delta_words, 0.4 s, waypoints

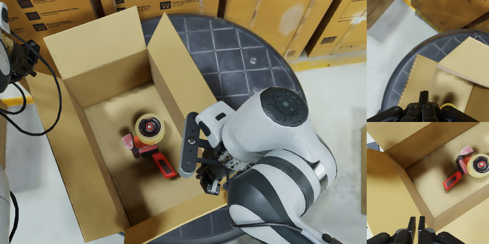R 42 776 189, -29 96 -4, 11 8 99, 9. L -380 759 444, 1 97 24, 66 -19 72, 0. Camera 1164, 0 93 38, 100 0 0

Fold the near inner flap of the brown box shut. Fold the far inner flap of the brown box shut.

R right 46 up 5 near 63 cw 3 close 9 L right 23 down 5 away 86 cw 2 tipright 1 close 1
